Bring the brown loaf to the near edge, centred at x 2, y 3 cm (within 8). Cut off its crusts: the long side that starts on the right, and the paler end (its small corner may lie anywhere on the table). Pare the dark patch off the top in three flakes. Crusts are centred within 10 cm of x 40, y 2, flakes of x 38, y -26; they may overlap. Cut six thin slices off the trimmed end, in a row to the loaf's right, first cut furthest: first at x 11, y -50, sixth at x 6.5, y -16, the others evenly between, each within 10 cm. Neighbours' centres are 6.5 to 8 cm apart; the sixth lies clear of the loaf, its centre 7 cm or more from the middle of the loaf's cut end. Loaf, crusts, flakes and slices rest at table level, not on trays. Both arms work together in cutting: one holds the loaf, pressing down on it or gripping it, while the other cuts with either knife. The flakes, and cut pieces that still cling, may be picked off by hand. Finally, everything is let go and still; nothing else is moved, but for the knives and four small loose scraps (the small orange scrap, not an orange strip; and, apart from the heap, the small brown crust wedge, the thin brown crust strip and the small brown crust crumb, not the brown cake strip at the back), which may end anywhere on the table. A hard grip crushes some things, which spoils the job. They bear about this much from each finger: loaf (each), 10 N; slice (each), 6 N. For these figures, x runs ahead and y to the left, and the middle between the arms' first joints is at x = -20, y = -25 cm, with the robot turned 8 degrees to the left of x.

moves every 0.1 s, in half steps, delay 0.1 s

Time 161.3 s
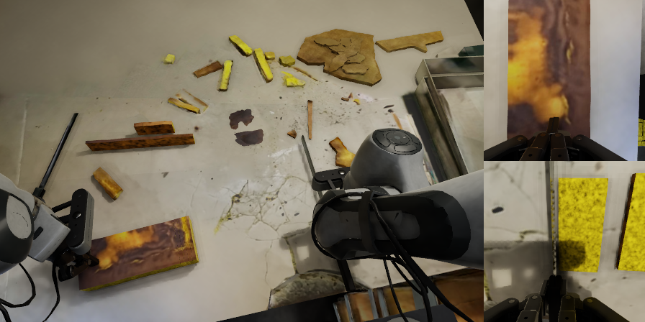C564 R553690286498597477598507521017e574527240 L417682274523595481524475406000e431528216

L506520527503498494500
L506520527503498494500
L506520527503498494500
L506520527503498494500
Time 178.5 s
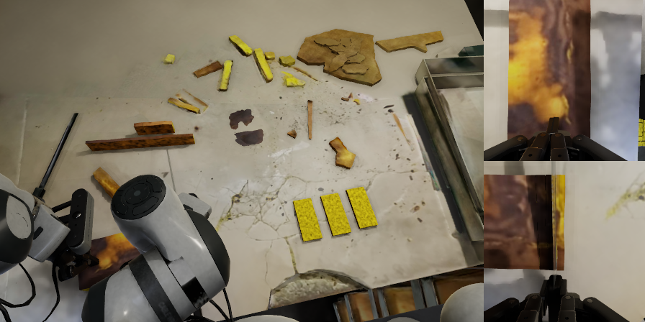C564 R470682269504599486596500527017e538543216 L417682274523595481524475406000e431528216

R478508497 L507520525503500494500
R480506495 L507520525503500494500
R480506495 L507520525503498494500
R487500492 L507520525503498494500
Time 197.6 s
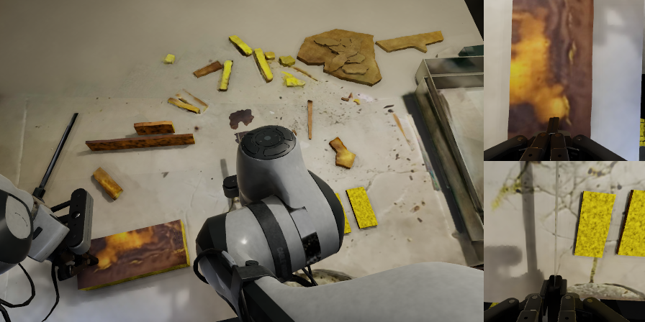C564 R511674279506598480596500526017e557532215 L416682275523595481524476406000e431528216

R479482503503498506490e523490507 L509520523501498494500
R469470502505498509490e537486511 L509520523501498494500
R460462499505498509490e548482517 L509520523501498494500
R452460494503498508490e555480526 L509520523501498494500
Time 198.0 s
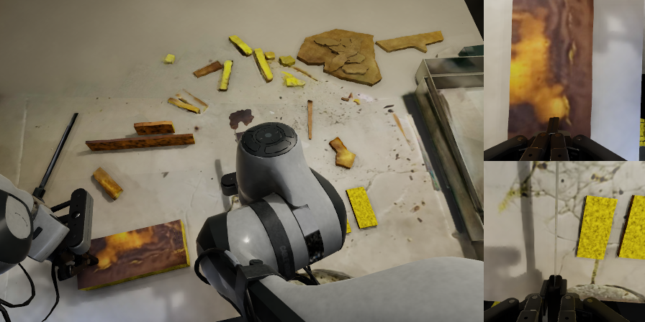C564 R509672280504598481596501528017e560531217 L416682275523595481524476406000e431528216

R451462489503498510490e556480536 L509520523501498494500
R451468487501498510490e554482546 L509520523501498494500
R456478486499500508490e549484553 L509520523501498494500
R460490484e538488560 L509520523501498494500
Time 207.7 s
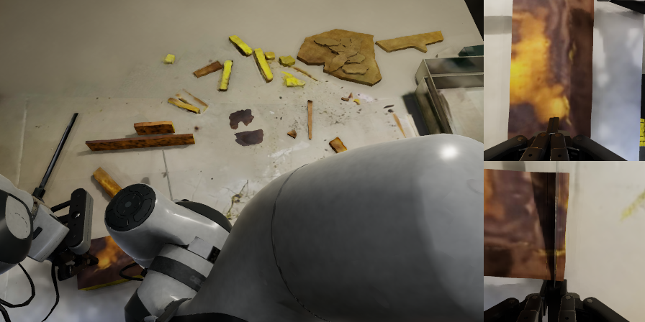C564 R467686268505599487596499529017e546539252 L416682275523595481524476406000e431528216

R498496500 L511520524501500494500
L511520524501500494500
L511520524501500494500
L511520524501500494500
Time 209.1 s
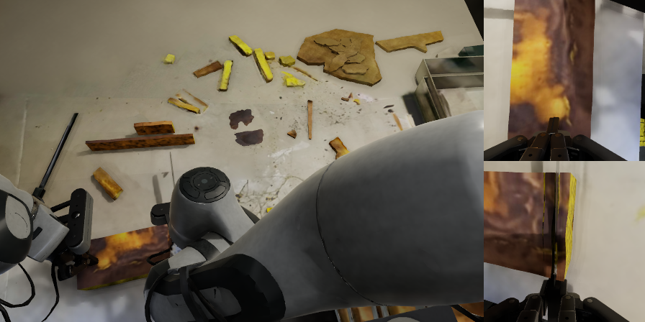C564 R467686267479595476592527527017e553537255 L416682275523595481524476406000e431528216

R507538491502498472490 L511520524501500494500
R507542491503500466490 L511520524501500494500
R503542496502500468490 L511520524501500494500
R504544503501500476490 L511520524501500494500
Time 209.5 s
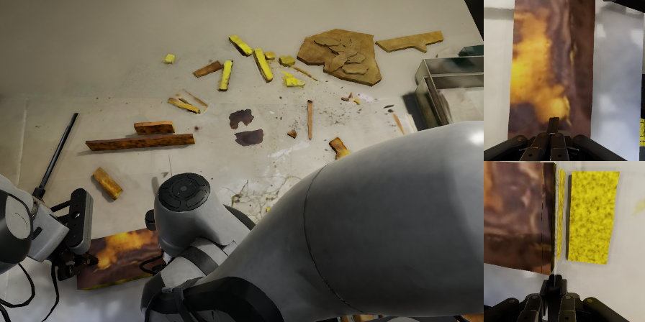C564 R467687265491597478595515528017e550538253 L416682275523595481524476406000e431528216

R503546506498500482490 L511520524501500494500
R503548506498500484490 L511520524501500494500
R503550508500500486490 L511520524501500494500
R503546508500498488490 L511520524501500494500
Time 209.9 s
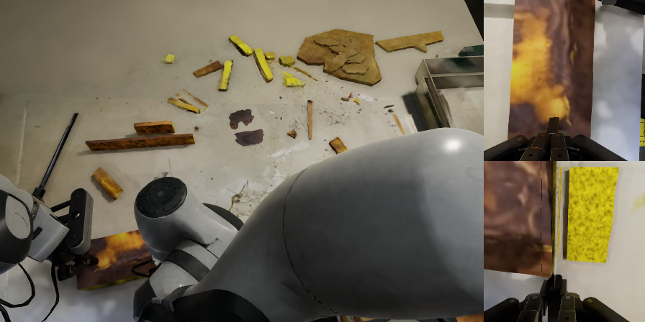C564 R467689265497598479596509528017e547539253 L416682275523595481524476406000e431528216

R503540506499498490490 L511520524501500494500
R503536506499498492490 L511520524501500494500
R505536507501498494490 L511520524501500494500
R505536507 L511520524501500494500
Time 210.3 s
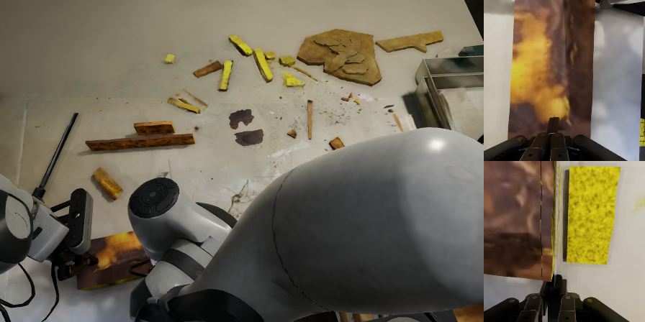C564 R467689265499598479596507528017e546540254 L416682275523595481524476406000e431528216

R505536507 L511520524501500494500
R505534507 L511520524501500494500
R503530505 L511520524501500494500
R503520505 L511520524501500494500
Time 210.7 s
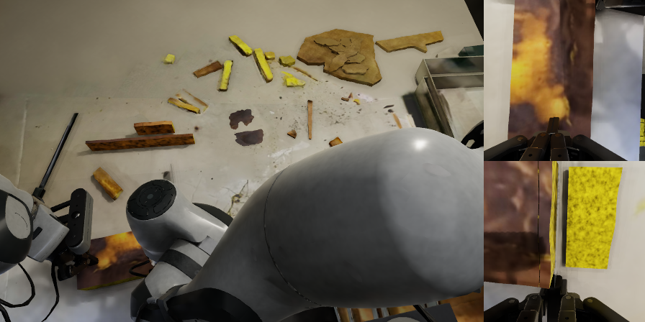C564 R467692265501598479596506528018e545541254 L416682275523595481524476406000e431528216

R500500500 L511520524501500494500
L511520524501500494500
L511520524501500494500
L511520524501500494500
R502494502 L511520524501500494500
R505488505498500502490 L511520524501500494500
R511488508495500503490 L511520524501500494500
R517488510495500507490 L511520524501500494500
R525488511495500509490 L511520524501500494500
R531486510492500511490 L511520524501500494500
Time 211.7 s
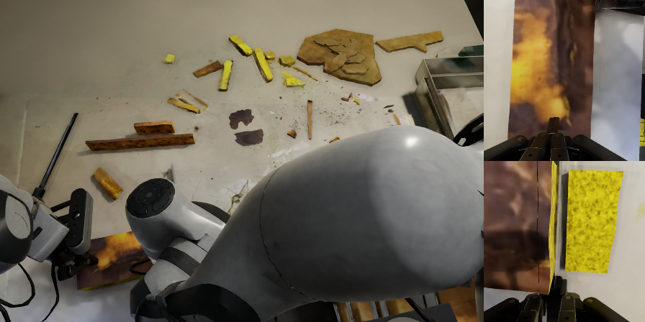C564 R467692267501598479596506529018e544542255 L416682275523595481524476406000e431528216

R540486505492502511490 L511520524501500494500
R550486507494502511490 L511520524501500494500
R565486513497504508490 L511520524501500494500
R580486519497504506490 L511520524501500494500
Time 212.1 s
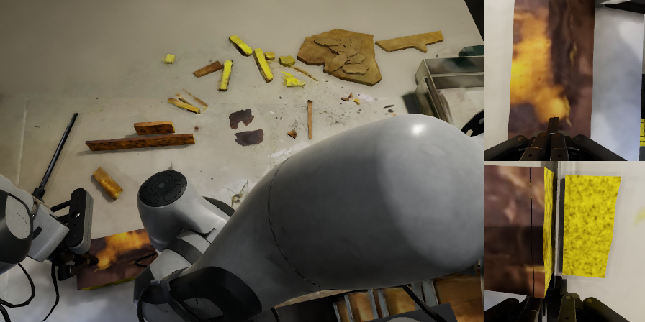C564 R468692267497597476595510529018e546541257 L416682275523595481524476406000e431528216

R590486522499506504490 L511520524501500494500
R594486525499508504490 L511520522501498494500
R594486521499508504490 L511520522501498494500
R593484515500508502490 L511520522501498494500
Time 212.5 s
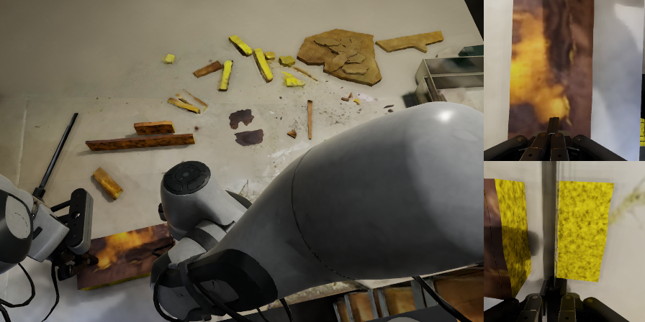C564 R476692272495597475596511525018e550539257 L416682275523595481524476406000e431528216

R593484511 L511520522501498494500
R592484506 L511520522501498494500
R592484504502502500490 L511520522501498494500
R594484505502502498490 L511520522501498494500
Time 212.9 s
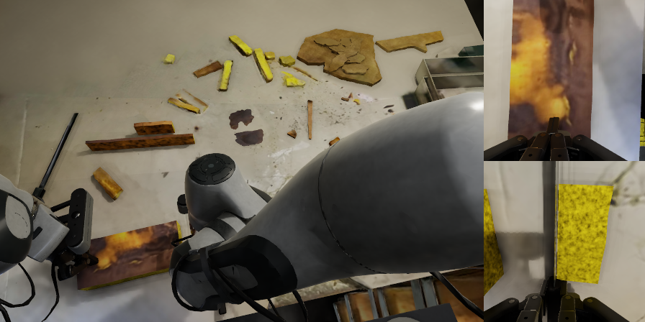C564 R484692275495597475597511524017e553538257 L416682275523595481524476406000e431528216

R593484503 L511520522501498494500
R589484502503500496490 L511520522501500494500
R583486501 L511520522501498494500
R575486500503500496490 L511520522501498494500
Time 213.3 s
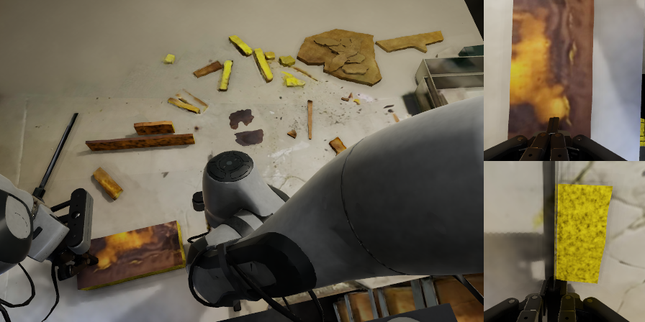C564 R491693276497597476597508523017e555536255 L416682275523595481524476406000e431528216

R563486498 L511520522501500494500
R553486497 L511520522501498494500
R547486496 L511520522501498494500
R543486496 L511520522501498494500
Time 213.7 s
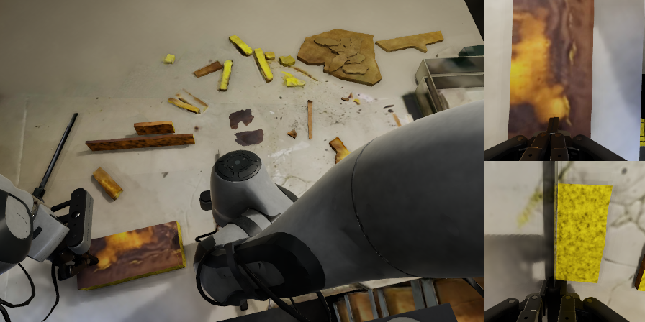C564 R495693276498597476597507522017e557535254 L416682275523595481524476406000e431528216

R539486497 L511520522501498494500
R527486498 L511520522501498494500
R510486497 L511520522501498494500
R496486499 L511520522501498494500
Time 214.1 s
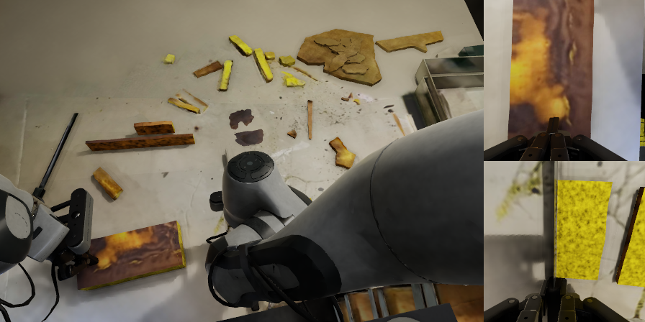C564 R501692276500597477597506523017e559534252 L416682275523595481524476406000e431528216

R488490498 L511520522501500494500
R488494498 L511520522501498494500
R490500497 L511520522501498494500
R492502497 L511520522501498494500
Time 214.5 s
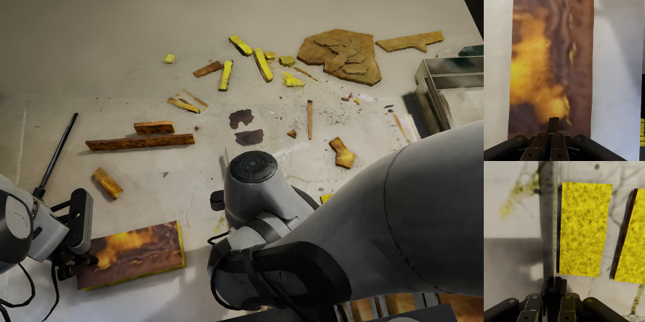C564 R501690276499598478597506524017e560533251 L416682275523595481524476406000e431528216

R494502497 L511520522501500494500
R494502499 L511520522501498494500
R496502499 L511520522501498494500
R496502501 L511520522501498494500
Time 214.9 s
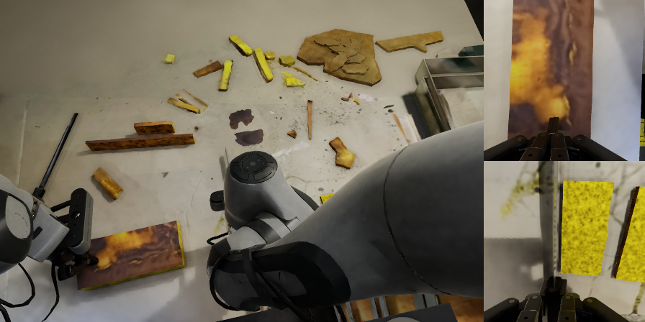C564 R501690276499597477597507523017e560533251 L416682275523595481524476406000e431528216

R496502501 L511520522501500494500
R496502501 L511520522501498494500
R496502501 L511520522501500494500
R496504499 L511520522501498494500
R498504500 L511520522501498494500
R498504500 L511520522501500494500
R498504500 L511520522501498494500
R498504500 L511520522501498494500
R500504500 L511520522501498494500
R492488499 L511520522501500494500
R484468498 L511520522501498494500
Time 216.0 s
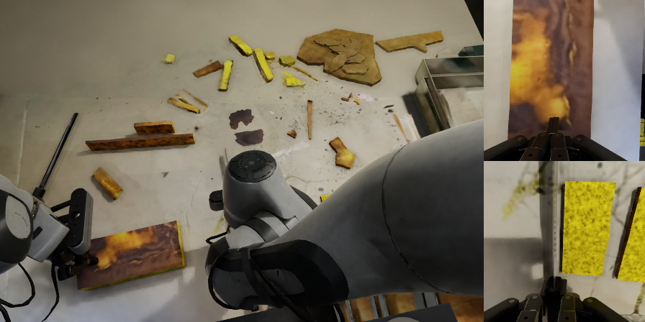C564 R500690276499597477597507523017e560533251 L416682275523595481524476406000e431528216

R455448490504498499490 L511520522501498494500
R429430484506498497490 L511520522501498494500
R401416474513496494490 L511520522501500494500
R383408468517494490490 L511520522501500494500
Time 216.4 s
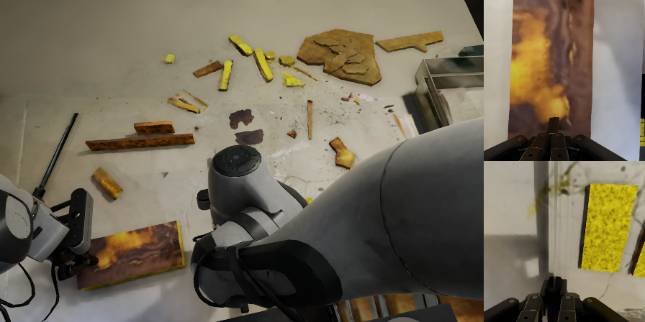C564 R490684274499597476597507525017e559533249 L416682275523595481524476406000e431528216

R389426471520494489490 L511520522501500494500
R400446476517496490490 L511520522501498494500
R421484487515498492490 L511520522501498494500
R436518495513500494490 L511520522501500494500
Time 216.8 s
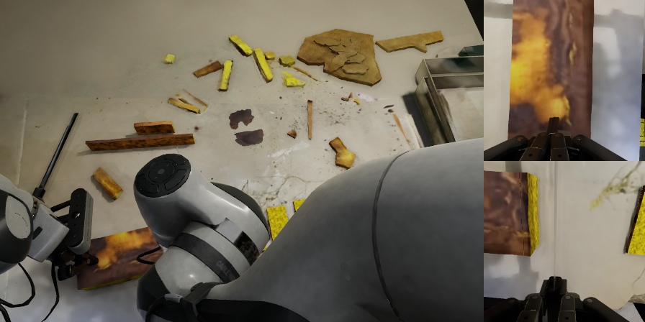C564 R473674268502598482596503529017e557533247 L416682275523595481524476406000e431528216

R451538501511502495490 L511520522501498494500
R461544503509502495490 L511520522501500494500
R473540508508502497490 L511520522501500494500
R480532511508502499490 L511520522501500494500
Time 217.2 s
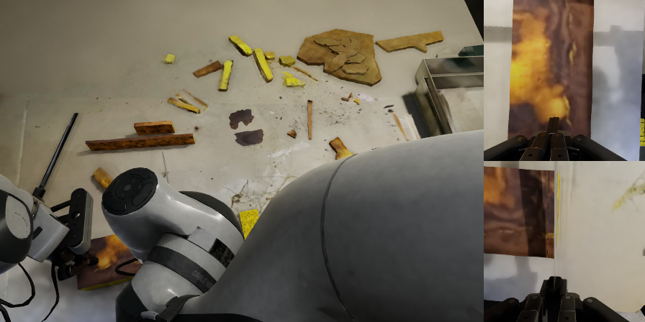C564 R468678266504598482596501530017e552536249 L416682275523595481524476406000e431528216

R488526515510504499490 L511520522501498494500
R492522515510504499490 L511520522501498494500
R494514513510502499490 L511520522501498494500
R494510513510502499490 L509520521501498494500
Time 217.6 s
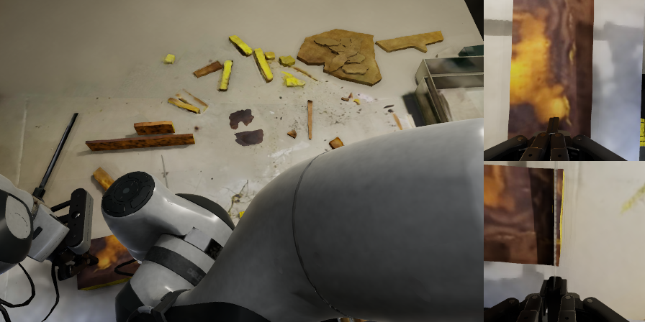C564 R466681266504598482596501529017e549538252 L416682275523595481524476406000e431528216

R494510513510502499490 L509520521501498494500
R494510513510502499490 L509520523501498494500
R494510513510502499490 L509520523501498494500
R494510513510502499490 L509520523501498494500
R497510510510502499490 L509520523501498494500
R499508508506502499490 L509520523501498494500
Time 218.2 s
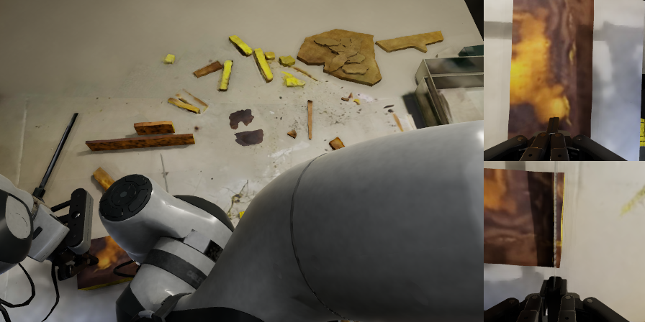C564 R466681267504599484596500529017e549538252 L416682275523595481524476406000e431528216

R499508506 L509520523501498494500
R501506506 L509520523501498494500
R501506506 L509520523501498494500
R501506506 L509520523501498494500
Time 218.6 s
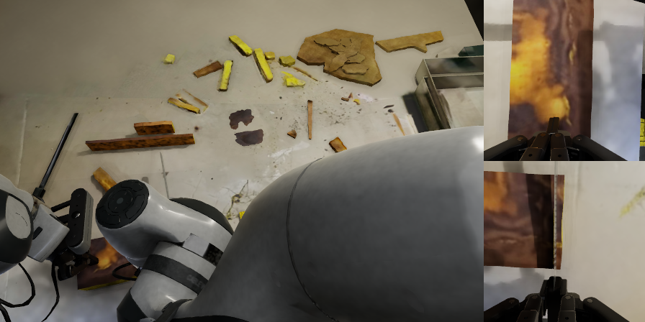C564 R466682267505599486596499528017e549538251 L416682275523595481524476406000e431528216

R495508505 L509520523501498494500
R489510505 L509520523501498494500
R485514504 L509520523501498494500
R482516502 L509520523501498494500
R482518500 L509520523501498494500
R482520500 L509520523501498494500
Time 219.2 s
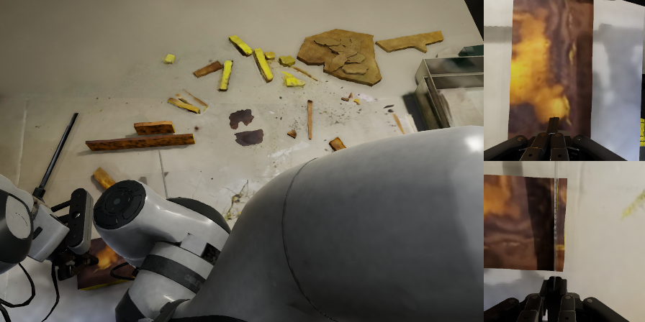C564 R464682267505599487596499528017e548538252 L416682275523595481524476406000e431528216

R484522498 L509520523501498494500
R484516498 L509520523501498494500
R486508496 L509520521501498494500
R489506494 L509520521501498494500
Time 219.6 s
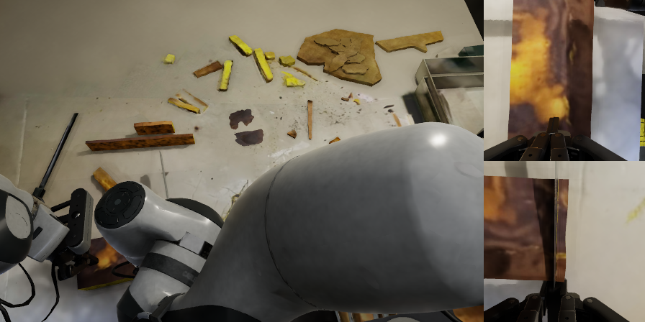C564 R464686268505599486596499527017e545540254 L416682275523595481524476406000e431528216

R495498493 L509520521501498494500
R501494492 L509520521501498494500
R501490490 L509520521501498494500
R501488490 L509520521501498494500
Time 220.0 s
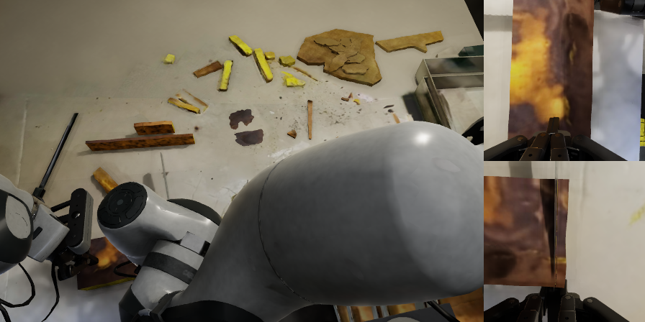C564 R464688268505599486596499527017e545541255 L416682275523596481524476406000e431528216

R501488490 L509520521501498494500
R501488490 L509520521501498494500
R501488490 L509520521501498494500
R501488490 L509520521501498494500
R501488490 L509520521501498494500
R501488492 L511520522501498494500
R501488492 L511520522501498494500
R501488492 L511520522501500494500
R501488494 L511520522501500494500
R501490496 L511520522501500494500
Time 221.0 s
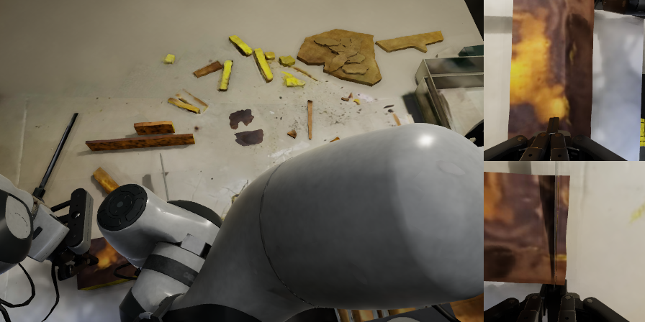C564 R464687267505599487596499528017e545541254 L416682275523596481524476406000e431528216

R498492500 L511520522501500494500
R498496502 L511520522501500494500
L511520522501500494500
L511520522501500494500
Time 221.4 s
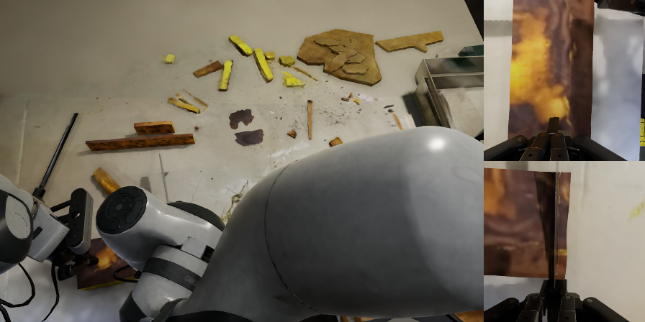C564 R464686267505599487596499528017e546540253 L416682275523596481524476406000e431528216

L511520522501500494500
L511520522501500494500
L511520522501500494500
L511520522501500494500
L511520522501500494500
L511520522501500494500
L511520522501500494500
L511520522501500494500
L511520522501500494500
R498506500494498513490 L511520522501500494500
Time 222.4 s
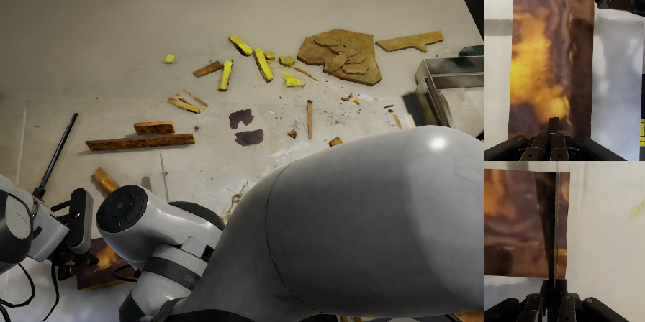C564 R464686267505599486596499528017e546540254 L416682275523596481524476406000e431528216

R496510497487498524490 L511520522501500494500
R500514498485498538490 L511520522501500494500
R501518496486498546490 L511520522501500494500
R503518494491498539490 L511520522501500494500
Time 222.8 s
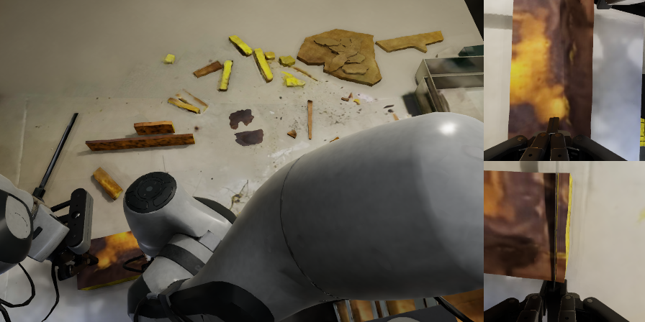C564 R464687267489597477594517528017e549540256 L416682275523596481524476406000e431528216

R503518492494500527490 L511520522501500494500
R503522490496500512490 L511520522501500494500
R504526488496500499490 L511520522501500494500
R504530486498502482490 L511520522501500494500
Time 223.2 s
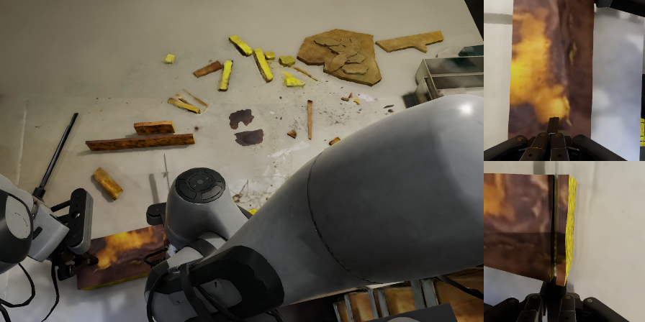C564 R464687268478595476592528528017e552539259 L416682275523596481524476406000e431528216

R504534484500502468490 L511520522501500494500
R502532484501502464490 L511520522501500494500
R500530484503502466490 L511520522501500494500
R501532490502502474490 L511520522501500494500
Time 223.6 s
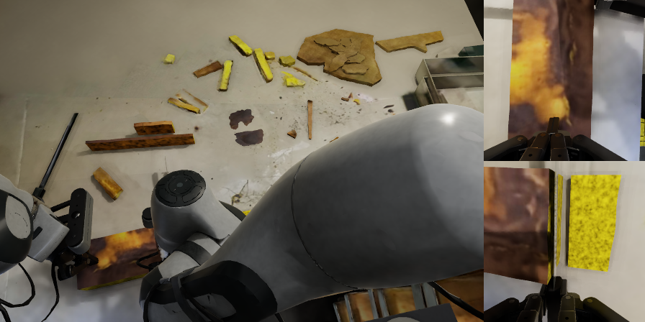C564 R464689267488597477594518528017e549540257 L416682275523596481524476406000e431528216

R503534492501502478490 L511520522501500494500
R505538495503500480490 L511520522501500494500
R505540495502500482490 L511520522501500494500
R505536495502500484490 L511520522501500494500
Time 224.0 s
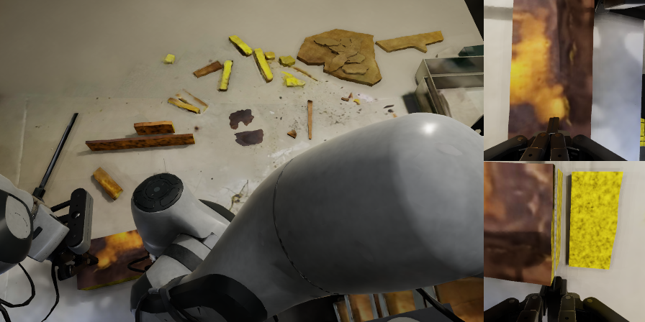C564 R464690266496597478595511528017e546541257 L416682275523596481524476406000e431528216

R505532495502500488490 L511520522501500494500
R505528497502500488490 L511520522501500494500
R505526497501500490490 L511520522501500494500
R505526497501500490490 L511520522501500494500
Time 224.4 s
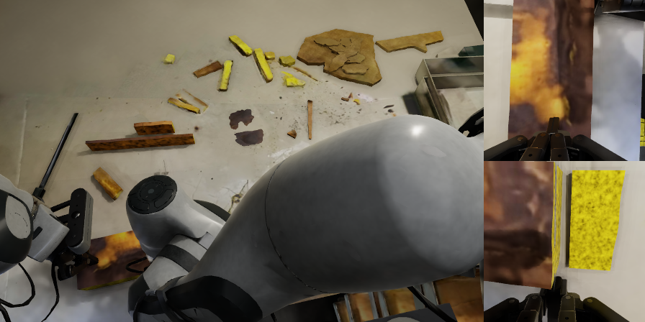C564 R464691266497597478595510528017e545542257 L416682275523596481524476406000e431528216

R505526497501500490490 L511520522501500494500
R505526497501500492490 L511520522501500494500
R505522497 L511520522501500494500
R505516497 L511520522501500494500
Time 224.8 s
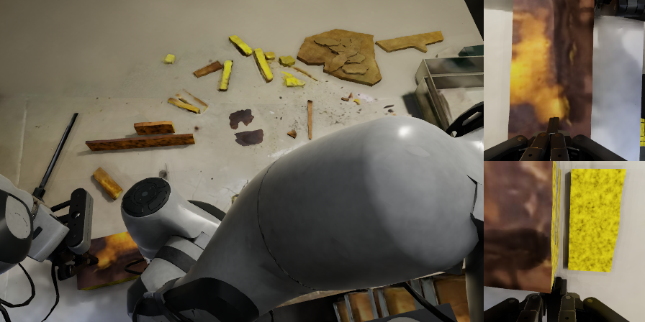C564 R464692266500598478596506528018e544543257 L416682275523596481524476406000e431528216

R505510497 L511520522501500494500
R505510497 L511520522501500494500
R505510497 L511520522501500494500
R504502499 L511520522501500494500
R504496499 L511520522501500494500
R508492501 L511520522501500494500
R514490504498500500490 L511520522501500494500
R519490507 L511520522501500494500
R525490509496500501490 L511520522501500494500
R535490511 L511520522501500494500
R545490512 L511520522501500494500
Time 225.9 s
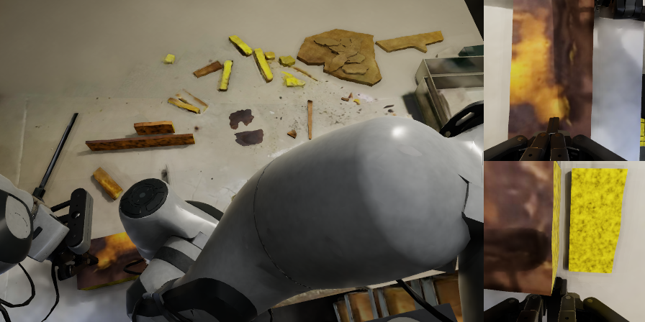C564 R464693266500598478596506528018e543543258 L416682275523596481524476406000e431528216

R553490513496502501490 L511520522501500494500
R559490512 L511520522501500494500
R567490515496504501490 L511520522501500494500
R574490518496506501490 L511520522501500494500
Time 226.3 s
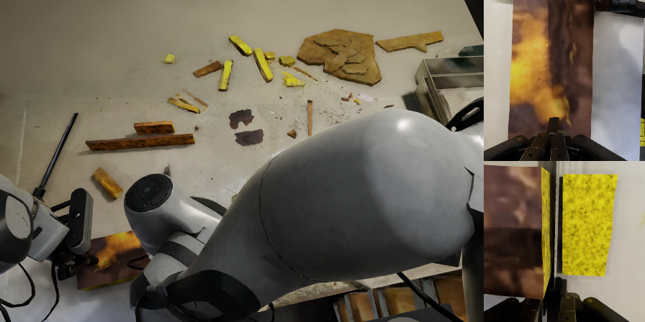C564 R466693268500597478596506527017e545543258 L416682275523596481524476406000e431528216

R578490523498506502490 L511520522501498494500
R577490525498506502490 L509520521501498494500
R575490524497508504490 L509520521501498494500
R572490522499508504490 L509520521501498494500
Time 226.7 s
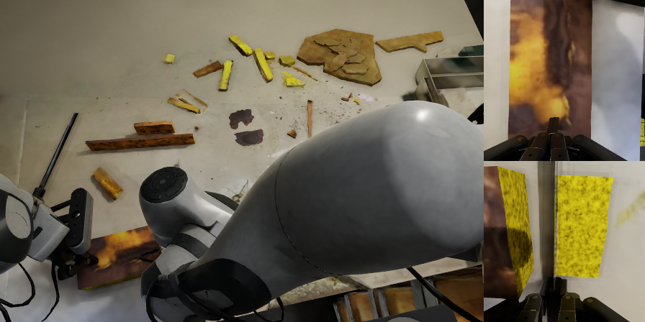C564 R471693270501597477597505525017e547542259 L416682275523596482524476406000e431528216

R568490519499506504490 L509520521501498494500
R500500500500500500490 L509520521501498494500
L509520521501498494500
R498498498 L509520521501498494500
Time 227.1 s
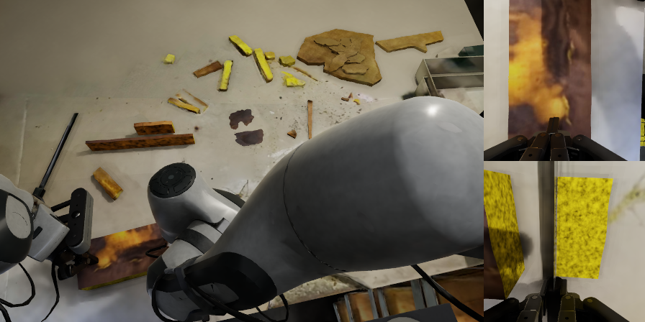C564 R473693271501597476597505524017e548541259 L416682275523596482524476406000e431528216

L509520521501498494500
L509520521501498494500
R504498501 L509520521501498494500
R504498501 L509520521501498494500
R504494501 L509520521501498494500
R504488501 L509520521501498494500
R504488501 L509520521501498494500
R504488501 L509520521501498494500
R504488501 L509520521501498494500
R504488501 L509520521501498494500
R504488501 L509520521501498494500
R504488503 L509520521501498494500
R504488503 L509520521501498494500
R504488503 L509520521501498494500
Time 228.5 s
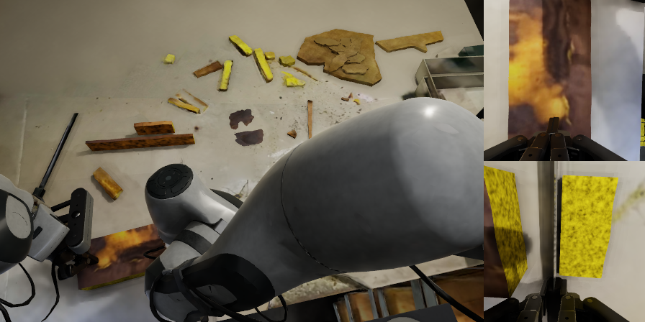C564 R473693270501597476597505525017e547541259 L416682275523596482524476406000e431528216

R504490503 L509520521501498494500
R502490500 L509520521501498494500
R502494498 L509520521501498494500
R503498496 L509520521501498494500
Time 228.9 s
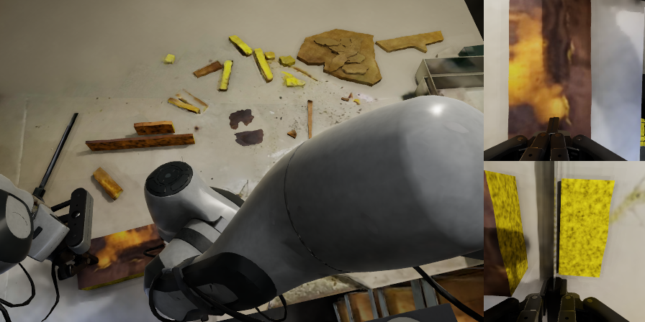C564 R473691271501597476597505525017e548541258 L416682275523596482524476406000e431528216

R503500496 L509520521501498494500
R503502494 L509520521501498494500
R503502496 L509520521501498494500
R503502496 L509520521501498494500
L509520521501498494500
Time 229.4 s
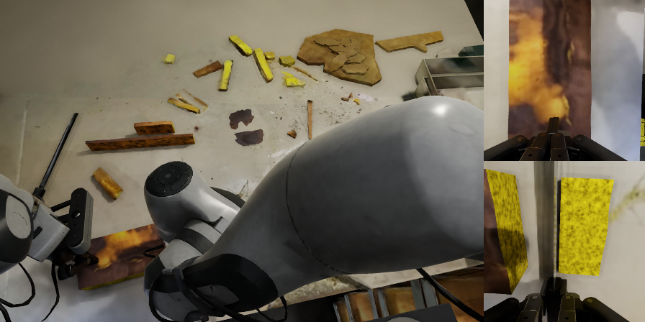C564 R473691271501597476597505525017e548541258 L416682275523596482524476406000e431528216

L509520521501498494500
L509520521501498494500
R513498506499502504490 L509520521501498494500
R529496510501504506490 L509520521501498494500
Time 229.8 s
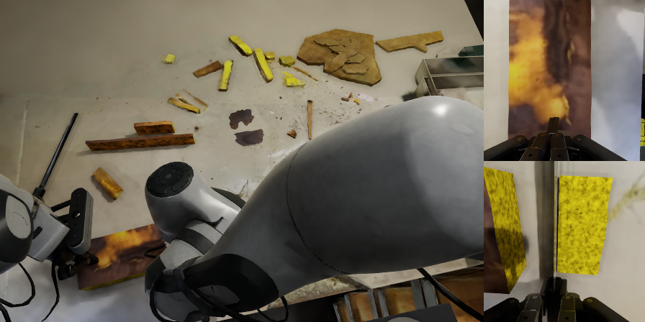C564 R474691270501597476597505525017e549540258 L416682275523596482524476406000e431528216

R543496514501504506490 L509520521501498494500
R550496515501502506490 L509520521501498494500
R545496512 L509520521501498494500
R537498509502498502490 L509520521501498494500
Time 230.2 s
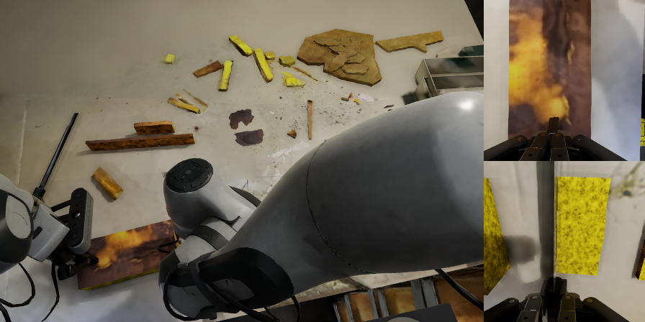C564 R479691272499597476598506520017e551539257 L416682275523596482524476406000e431528216

R520498505 L509520521501498494500
R508500501 L509520521501498494500
R498500502501494504490 L509520521501498494500
R496500501501494504490 L509520521501498494500
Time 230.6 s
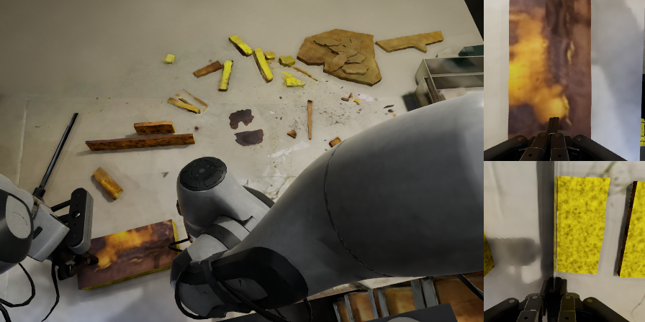C564 R483691273499597477598505520017e553537256 L416682275523596482524476406000e431528216

R496500501501494504490 L509520521501498494500
R496500501501494504490 L509520521501498494500
R496500501 L509520521501498494500
L509520521501498494500
